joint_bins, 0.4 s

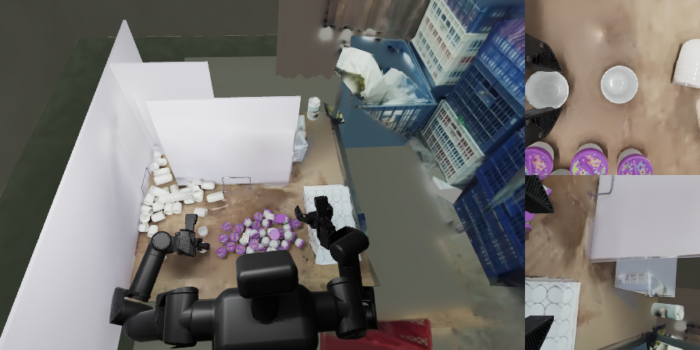R joints 1 -17 -10 -143 -48 81 -24, 478 -229 223, 81 11 -57, 13 -99 0, 108. L joints -8 45 -12 -105 108 73 59, 367 272 37, 23 -12 -96, -7 -99 11, 42. Camera -109 13 1417, 53 -3 -85, -5 -100 0

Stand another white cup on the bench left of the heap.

128 128 128 128 128 128 128 255 128 133 121 128 122 121 120 103
